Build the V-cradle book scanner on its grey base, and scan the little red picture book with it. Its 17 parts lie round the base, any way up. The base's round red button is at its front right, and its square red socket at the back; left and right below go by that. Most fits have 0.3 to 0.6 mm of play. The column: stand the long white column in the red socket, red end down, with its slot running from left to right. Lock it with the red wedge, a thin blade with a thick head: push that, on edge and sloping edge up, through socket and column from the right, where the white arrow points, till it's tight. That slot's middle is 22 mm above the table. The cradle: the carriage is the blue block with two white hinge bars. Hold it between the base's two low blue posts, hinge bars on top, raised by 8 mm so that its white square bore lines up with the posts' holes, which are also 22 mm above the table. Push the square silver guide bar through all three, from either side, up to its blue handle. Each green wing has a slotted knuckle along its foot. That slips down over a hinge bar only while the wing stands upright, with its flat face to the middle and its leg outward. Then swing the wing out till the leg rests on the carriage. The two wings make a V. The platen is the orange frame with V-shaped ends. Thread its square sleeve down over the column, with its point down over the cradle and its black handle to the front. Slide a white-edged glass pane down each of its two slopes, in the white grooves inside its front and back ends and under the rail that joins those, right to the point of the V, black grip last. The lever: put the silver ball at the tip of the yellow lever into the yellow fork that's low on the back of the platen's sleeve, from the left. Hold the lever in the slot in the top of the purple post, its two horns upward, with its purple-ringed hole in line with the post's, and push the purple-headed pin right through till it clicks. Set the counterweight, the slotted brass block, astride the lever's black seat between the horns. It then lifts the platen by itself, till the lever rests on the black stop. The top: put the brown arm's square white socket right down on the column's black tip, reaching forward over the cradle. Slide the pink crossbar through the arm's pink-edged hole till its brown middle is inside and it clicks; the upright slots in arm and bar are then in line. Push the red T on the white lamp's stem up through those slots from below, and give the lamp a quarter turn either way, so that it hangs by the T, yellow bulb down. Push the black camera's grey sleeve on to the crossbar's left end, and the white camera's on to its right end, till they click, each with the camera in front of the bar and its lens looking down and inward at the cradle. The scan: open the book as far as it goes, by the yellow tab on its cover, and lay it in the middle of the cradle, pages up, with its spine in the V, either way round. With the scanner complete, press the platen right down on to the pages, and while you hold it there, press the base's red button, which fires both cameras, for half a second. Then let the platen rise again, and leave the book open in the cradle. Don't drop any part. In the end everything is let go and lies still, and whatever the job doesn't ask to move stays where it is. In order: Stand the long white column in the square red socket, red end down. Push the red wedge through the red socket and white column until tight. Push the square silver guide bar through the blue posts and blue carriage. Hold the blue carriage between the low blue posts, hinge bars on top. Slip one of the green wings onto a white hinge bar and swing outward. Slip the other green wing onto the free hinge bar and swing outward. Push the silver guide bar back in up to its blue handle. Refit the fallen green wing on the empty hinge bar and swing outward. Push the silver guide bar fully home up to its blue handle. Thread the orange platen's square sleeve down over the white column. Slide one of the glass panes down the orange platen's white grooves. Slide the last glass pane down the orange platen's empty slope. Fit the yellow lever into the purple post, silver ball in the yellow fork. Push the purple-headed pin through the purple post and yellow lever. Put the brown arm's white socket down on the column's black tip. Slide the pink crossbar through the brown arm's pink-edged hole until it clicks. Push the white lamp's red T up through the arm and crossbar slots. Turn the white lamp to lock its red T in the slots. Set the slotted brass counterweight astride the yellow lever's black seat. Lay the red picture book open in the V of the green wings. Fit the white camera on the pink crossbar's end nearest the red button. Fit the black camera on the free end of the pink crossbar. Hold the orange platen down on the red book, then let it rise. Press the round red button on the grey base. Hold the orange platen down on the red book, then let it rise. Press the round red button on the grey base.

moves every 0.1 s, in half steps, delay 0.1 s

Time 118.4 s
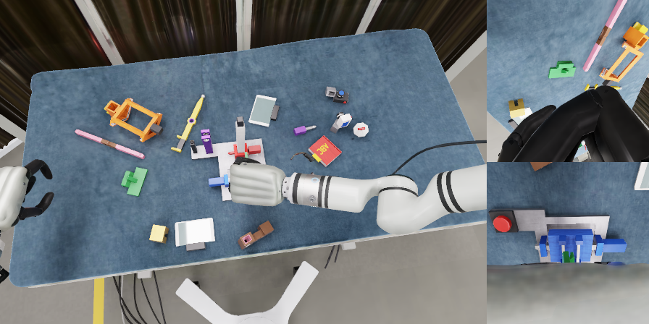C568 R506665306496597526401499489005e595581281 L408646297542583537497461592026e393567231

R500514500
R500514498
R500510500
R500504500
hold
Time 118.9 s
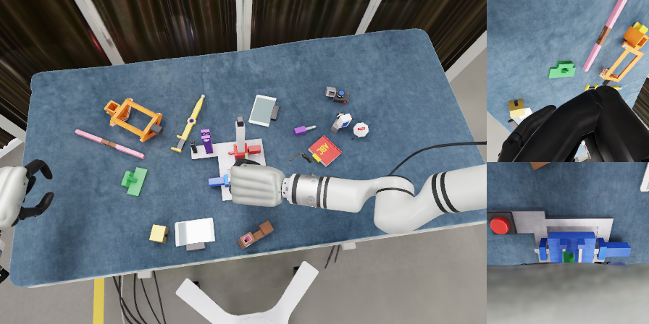C568 R506668306497597526401500489005e595582281 L408646297542583537497461592026e393567231

hold
R502502498500500498500
R504506499
R502512498
R500514500
R498510500
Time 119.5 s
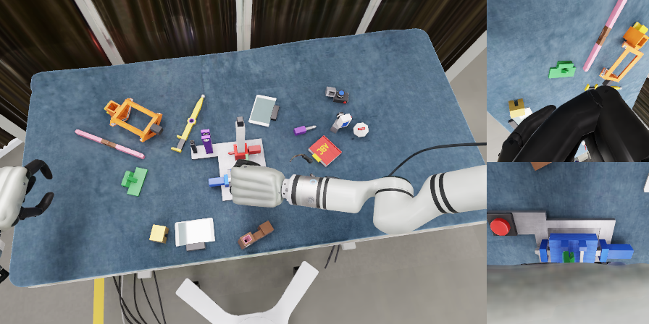C568 R506669306497596526401500489005e594583281 L408646297542583537497461592026e393567231

R500510498
R502512496
R504516497
R506518497
R508514497
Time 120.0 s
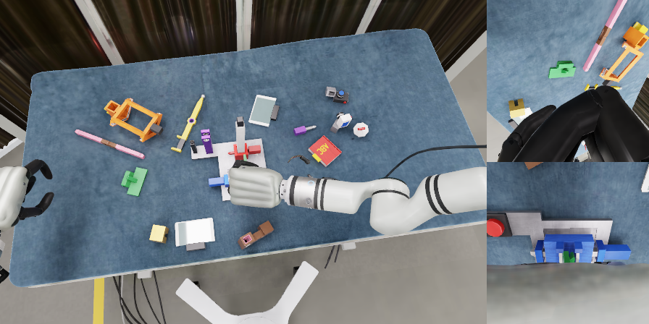C568 R505671306497596527401500488005e594585281 L408646297542583537497461592026e393567231

hold
hold
hold
R504502501501500510500
R506500501500500518500
R508502501497500520500
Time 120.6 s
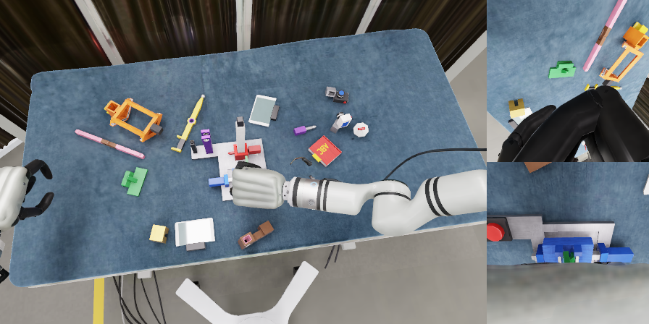C568 R506671306492596526401495488005e594587280 L408646297542583537497461592026e393567231

R508502501497500520500
R508502503499500520500
R508504503499502520500
R508504503499502520500
R508502501497500522500
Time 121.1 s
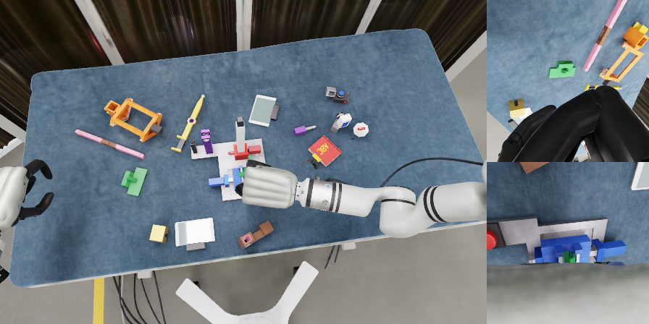C568 R508671306474594524403476489005e595596277 L408646297542583537497461592026e393567231

R508504501497500522500
R508504501499500520500
R508504501499500520500
R508506501497500520500
R508504503499502520500
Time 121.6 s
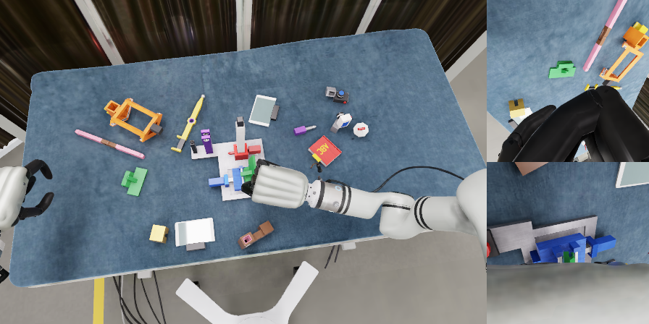C568 R509671306456587521410457489005e593608273 L408646297542583537497461592026e393567231

R505504505499502520500
R505506505497502520500
R508508503499502520500
R506506501501502510500
R502506500
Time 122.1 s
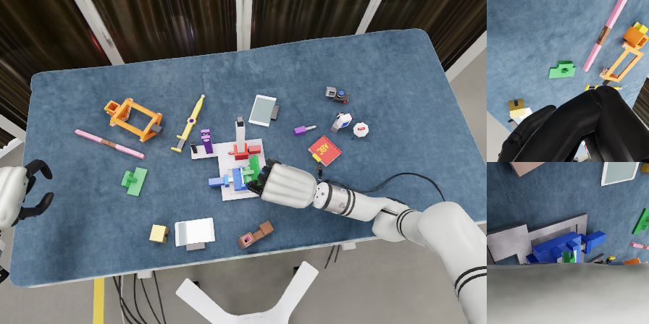C568 R510672307441578519420441491005e585622265 L408646297542583537497461592026e393567231

R502504502
R504504502
R502502502
R502502502
R504502502
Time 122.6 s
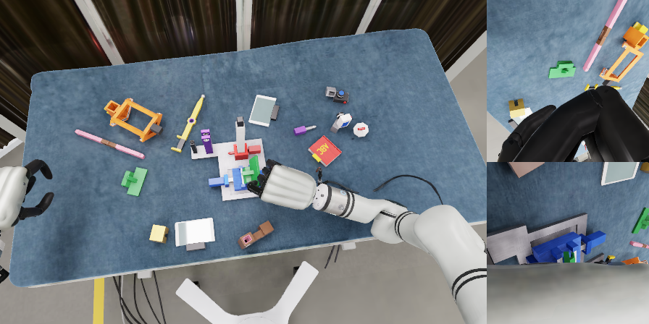C568 R510672306441578520420441491005e584623264 L408646297542583537497461592026e393567231

R504502502
hold
hold
hold
R502502502500500500519
R502502502500500500519
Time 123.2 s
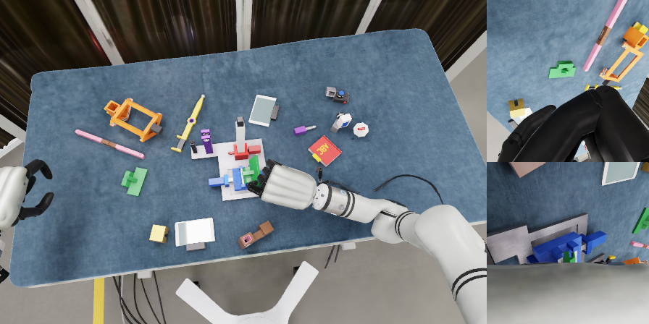C568 R511672307441578519419441491006e584623264 L408646297542583537497461592026e393567231

R498500500502500500508
R495496495
R497498496
R498498500
R508490497
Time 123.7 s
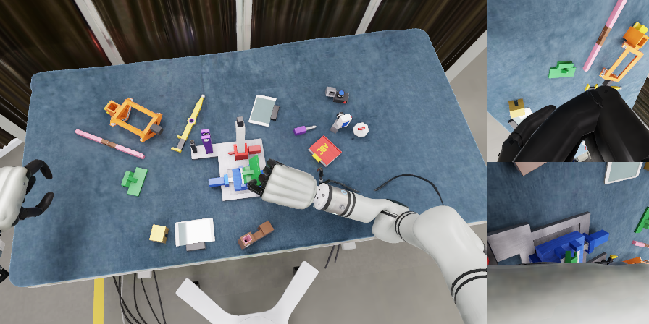C568 R511673307441578520419442491012e585622264 L408646297542583537497461592026e393567231

R519482494500500498500
R531466494
R538450491498500502500
R525466495
R510490499
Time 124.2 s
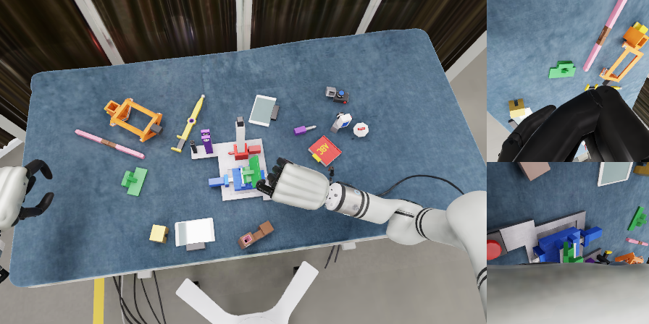C568 R516665305441578520420441491012e593615267 L408646297542583537497461592026e393567231

hold
hold
R504502502
hold
hold
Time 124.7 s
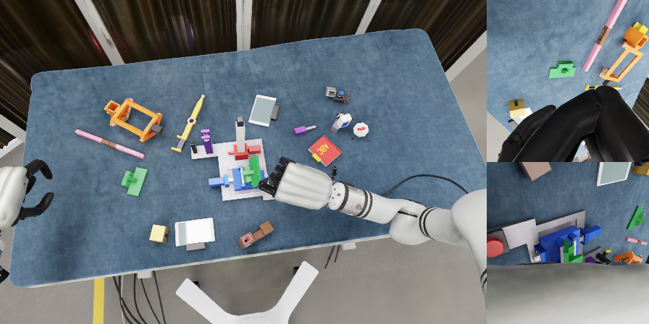C568 R517665305441578520420441491012e595614267 L408646297542583537497461592026e393567231

hold
hold
R523492507494512503500 L523510509495504505540
R547486514487526506500 L546520520491508511540
R564484518485528506500 L557532524487508510540
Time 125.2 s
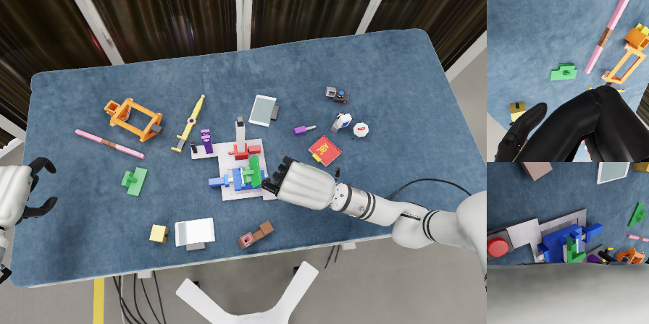C568 R520664305441578521420440498012e597613266 L410647298540585534500463593053e394567233

R568482517485524504500 L553540523485506510527
R566482521488522502500 L550542521485506510513
R564482518487522504500 L548546520485506510505
R566482517487522504500 L546554522481504510500
R565482514488522502500 L544554520481504510500
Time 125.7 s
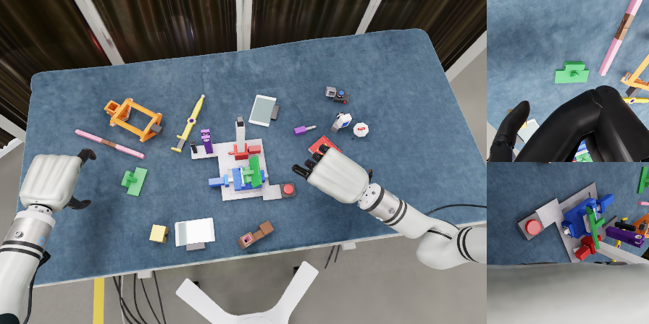C568 R536659310442578523425438522012e608606261 L422658303530593519509477597084e399569243

R563482514486522502500 L539552523481506508500
R561482514486522502500 L537556527481508506500
R559482514486520502500 L535554529481510506500
R563480512485522504500 L533554524484512502500
R569480513484526502500 L529552524486514498500
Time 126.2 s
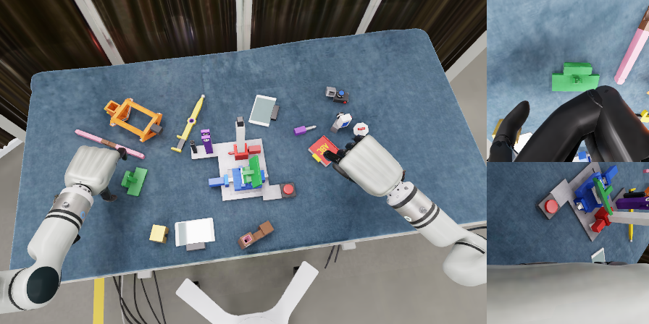C568 R551655313444579524433440544012e617597256 L431672310525597501517494598084e407572254

R553484509486520502500 L522540515488510498500
R553482511486520502500 L513516506494506499500
R561480512484526502500 L506504501
R549484510488520502500
R547484508488520502500
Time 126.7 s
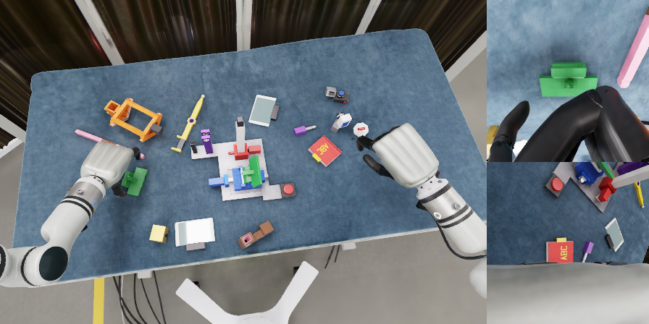C568 R566651316447581524446446564013e623587252 L434679312525597494523500597084e410574257

R557482511485524504500
R547484510490518503500
R537488509490516503500
R535488509490518503500
R533488508492516503500
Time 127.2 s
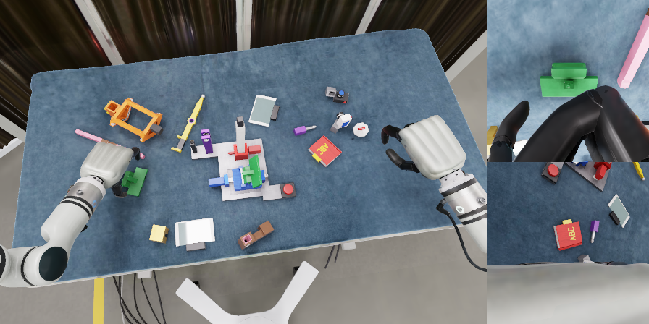C568 R578647318449582524460453578013e625578249 L434679312525597494523500597084e410574257

R525490507494512503500
R517494506496508501500
R514496504494508501500
R514498504494512503500
R513496506494512503500
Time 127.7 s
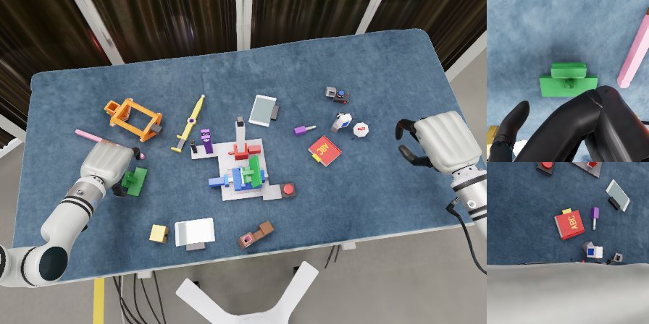C568 R584646319449583524470457585013e625574248 L434679312526596494523500597084e410574257

R511496506494510503500
R513496506494510501500
R507496505496508501500
R502496502
hold
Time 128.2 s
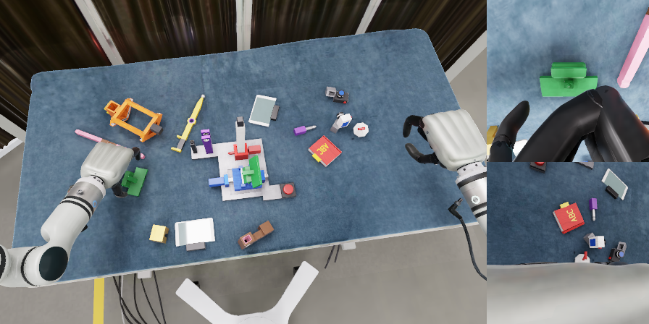C568 R587646320450583524478461589013e625571247 L434679312526596494523500597084e410574257

hold
hold
L502514498
L504526499500498500500
L506526497
L504520497
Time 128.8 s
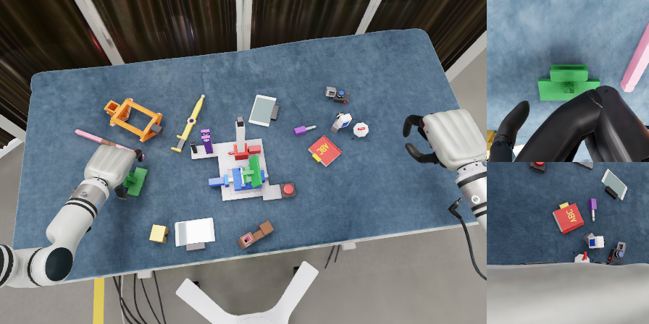C568 R587645320450583524479461589013e625571247 L435682312526596494522500598084e411577257

L502516498
L502516498
L502512500
L502510500
L500510500
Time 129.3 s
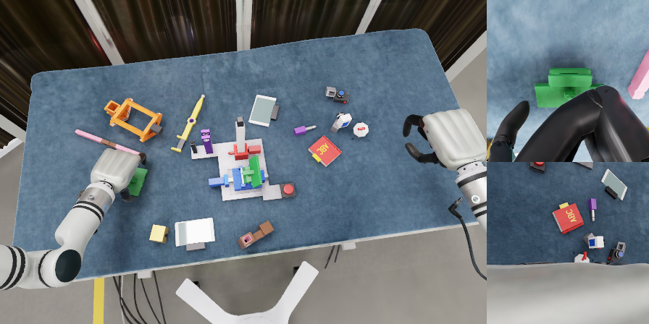C568 R587645320450583524478461589013e625571247 L436686312526596494522500598084e411581257

L502508500
L506504501
L504502501
hold
hold
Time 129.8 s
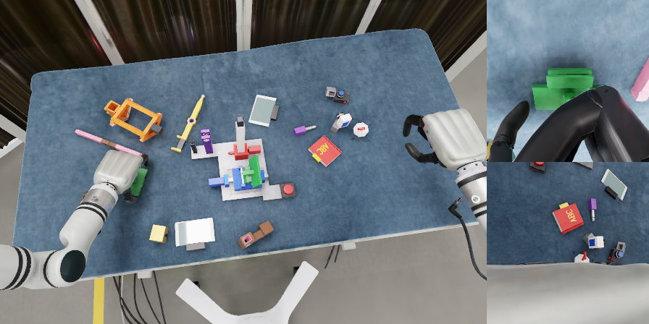C568 R587645320450583524478461589013e625571247 L437688312526596494522500598084e412583257

hold
hold
L500498502500502500460
L500500500500502500460
L500500500500500502460
L498500500500500502460
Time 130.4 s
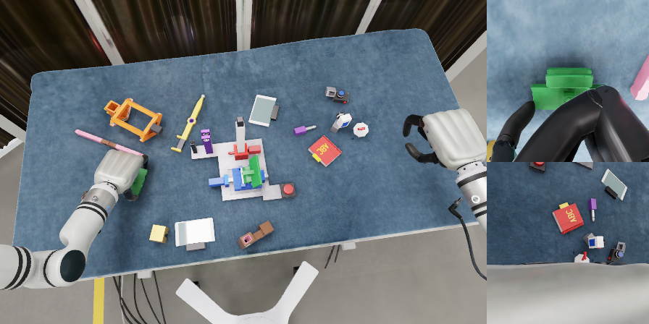C568 R587645320450583524478461589013e625571247 L437687312526596494522500597070e412582257

L502500500500500500460
hold
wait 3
R472496500504494502500 L500478500500500498490
R444490499507488505500 L502456500499500496490
R424492496509484507500 L515450508497498492490
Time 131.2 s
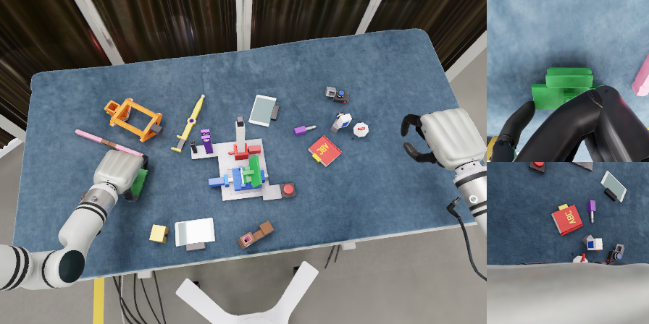C568 R584645321449582525476459588013e625572248 L438685311526596493522501597070e412580258

R424496494507486507500 L533454512496496485490
R424500492507486509500 L541458509492496481490
R452498496503490506500 L523474507495498489490
R454502496503490504500 L525474507497498490490
R438500494505486505500 L540466503492498481490
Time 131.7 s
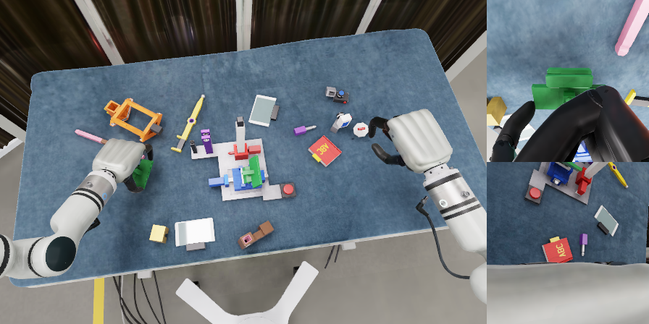C568 R568644319442578523468453582013e624579251 L444676313537592490520503598070e412570258

R423502490507482507500 L547456508493498479490
R450502496505488505500 L529470508498500488490
R452502494503486504500 L526472501498500486490
R439502492505480505500 L529466498494498481490
R425502490507478507500 L532458500495498479490
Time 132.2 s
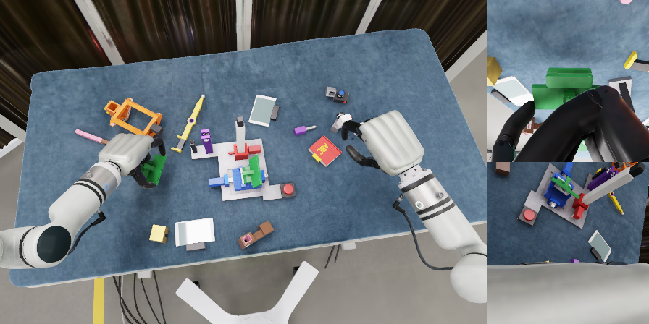C568 R553644318436575519460447575013e621585255 L454667313552584486519505598070e411564257

R450504494503486504500 L520472499498500486490
R450504494503486504500 L517474494498500486490
R439502492505480505500 L521466491496498481490
R425502488507476507500 L525460493499500480490
R450502494505486505500 L515474496500500486490
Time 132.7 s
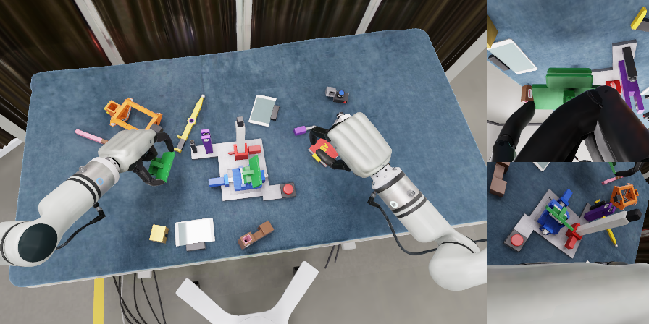C568 R537644316431571511450442564013e617590260 L460659312566573484518505598070e407561252

R450504494505486505500 L513480490500498486490
R437502492507480505500 L520474486499498480490
R425500490507476505500 L522468487499498480490
R450500494504484502500 L511478491500498488490
R450502494506486503500 L515488492500498486490
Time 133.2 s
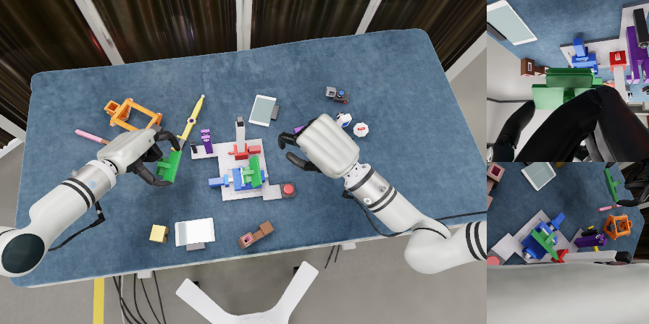C568 R523644314427568503443437552013e610596266 L465652309577562485517503598070e402561247

R437502492508482503500 L522490489501498480490
R425500488507476505500 L526490487501498478490
R450500494504484502500 L515492494500498486490
R450500494506488501500 L504496499
R437498492508484503500
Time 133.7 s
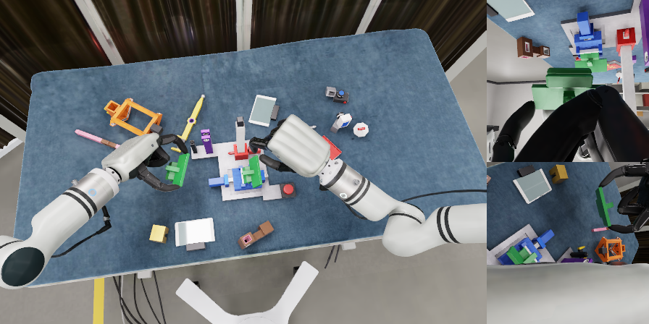C568 R509644313426567496438433540013e602599271 L470650307585550486516502599070e399566243

R425498488508480503500
R450500494506486501500
R451498492506488501500
R441498492506486499500
R437498490506484499500
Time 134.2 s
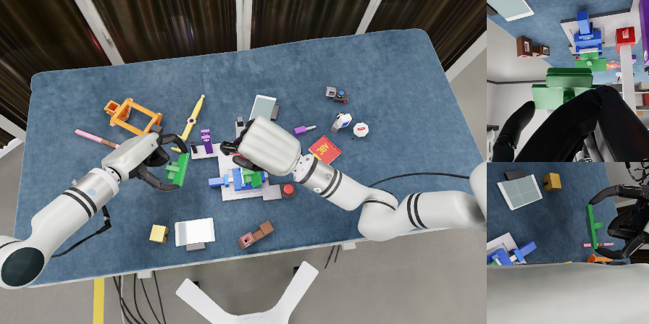C568 R496644311426566491434430529013e594602276 L470650307585550486516502599070e399566243

R448498493506488501500
R471500494502494500500
R477504493502494500500
R474506495504492499500
R474504495504492499500
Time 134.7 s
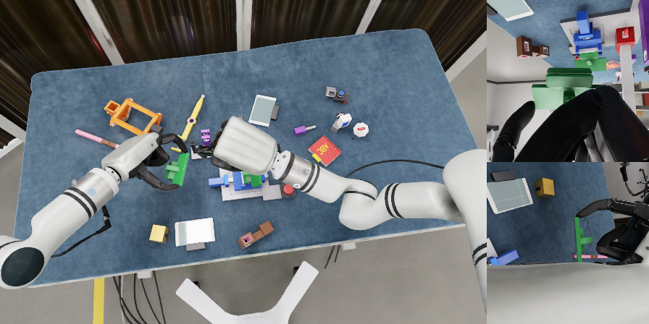C568 R485643310427567487432430519013e585603279 L470650307585550486516501599070e399566243

R478504495502494498500
R482504496502496500500
R482504496502496500500
R482504496502494500500
R485502494
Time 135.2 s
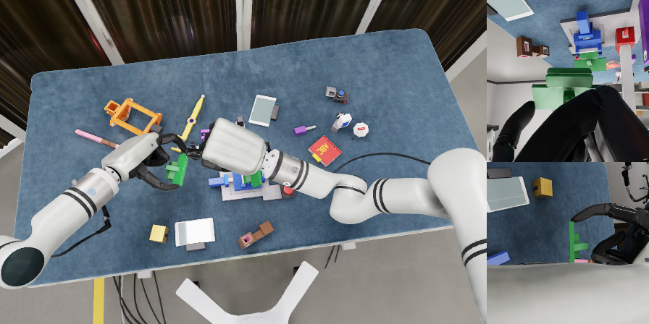C568 R480644309428568485430430514013e581604280 L470650307585550486516501599070e399566243

R489502494502496500500
R492502497
R496502498
R499502496
R499500496
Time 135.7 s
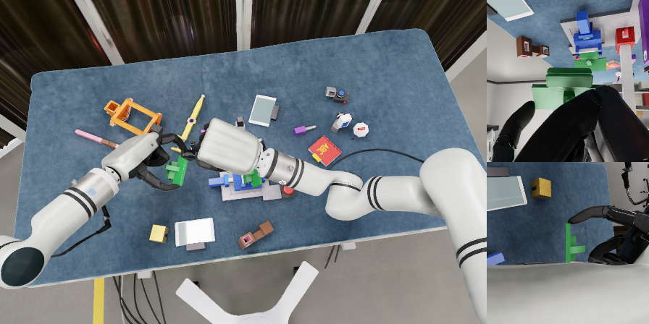C568 R478644309429568484430430512013e579604280 L470650307585550486516501599070e399566243

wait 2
R488512496
R479522493498500500500
R479520493
R482514496
R486512498
R486510498
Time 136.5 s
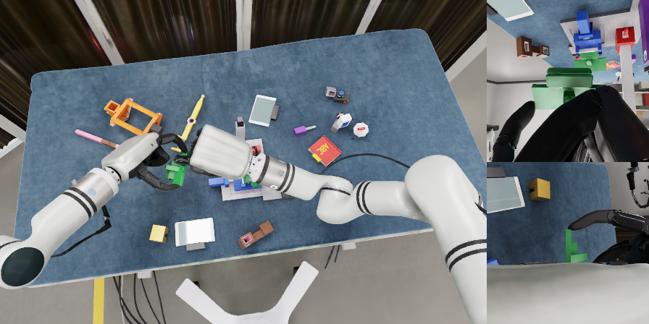C568 R474648308429568484430430512013e575608279 L470650307585550486516501599070e399566243

R488508498
R488510498
R490512499
R490510497
R494504497
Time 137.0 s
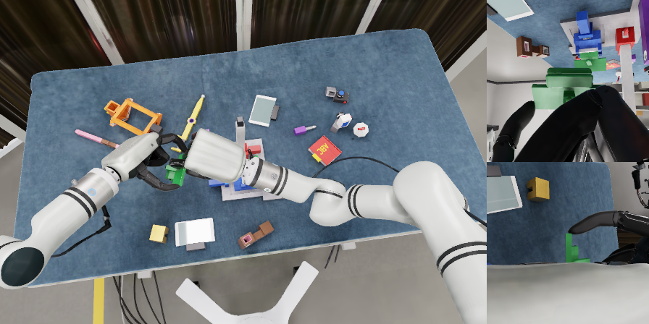C568 R471651307429568484430430512013e572610278 L470650307585550486516501599070e399566243

hold
hold
hold
R500500502500500500483
R500500502500500500483
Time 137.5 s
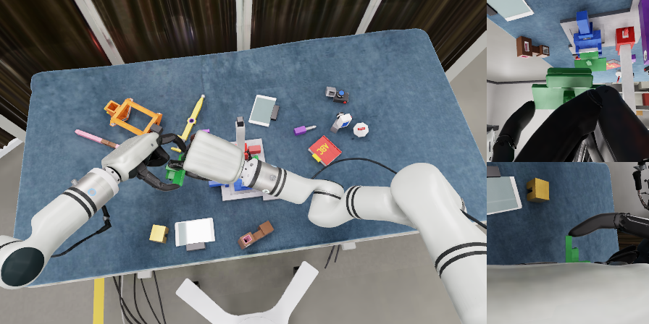C568 R471652307429568483430430512009e571611278 L470650307586550486516501599070e399566243

hold
hold
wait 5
L500500500500500500527
L500500500500500500527
L500500500500500500519
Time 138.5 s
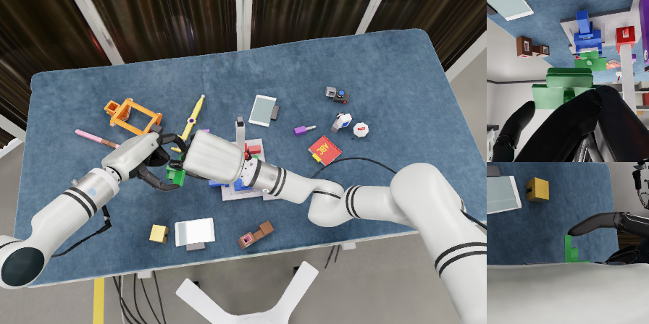C568 R471652307429568483430430512005e571611278 L470650307586550486516501599076e399566243

L500500500500500500506
hold
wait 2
L486494502
L473488505
L477490505501500504500
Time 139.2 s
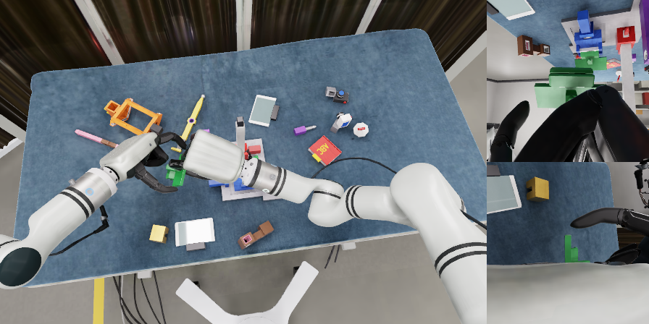C568 R471652307429568483430430512005e571611278 L468649307586549486515502599084e399565242

L473482505
L463472505500502498500
L469482506
L488498500
L502500498
